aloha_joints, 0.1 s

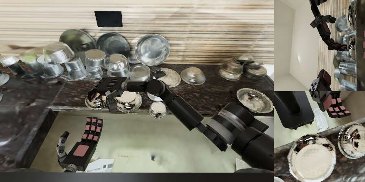R joints 159 -111 -131 -31 77 39 -50, 534 157 80, -55 65 -52, 81 25 -53, 116, tips -34 85 168, 63 208 225, 60 235 200, 58 254 168. L joints 114 89 96 91 -44 -3 46, 407 326 47, 72 68 13, -69 72 1, 117, tips -33 -91 164, 57 -218 211, 52 -243 185, 48 -261 153. Torso joints 76. Base. Camera 110 1 685, 66 1 -75, 0 -100 -1
[1.982, 1.556, 1.671, 1.594, -0.760, -0.048, 0.803, 0.96, -0.033, -0.091, 0.164, 0.057, -0.218, 0.211, 0.052, -0.243, 0.185, 0.048, -0.261, 0.153, 2.779, -1.945, -2.283, -0.543, 1.351, 0.684, -0.869, 0.99, -0.034, 0.085, 0.168, 0.063, 0.208, 0.225, 0.060, 0.235, 0.200, 0.058, 0.254, 0.168, 0.076, 0.000, 0.000, 0.000]

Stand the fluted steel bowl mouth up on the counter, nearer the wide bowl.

[1.971, 1.560, 1.663, 1.591, -0.760, -0.059, 0.805, 0.96, -0.033, -0.091, 0.164, 0.058, -0.218, 0.211, 0.052, -0.242, 0.184, 0.049, -0.261, 0.153, 2.761, -1.953, -2.244, -0.522, 1.335, 0.687, -0.917, 0.99, -0.034, 0.085, 0.168, 0.064, 0.208, 0.225, 0.061, 0.236, 0.200, 0.058, 0.254, 0.168, 0.076, 0.000, 0.000, 0.000]
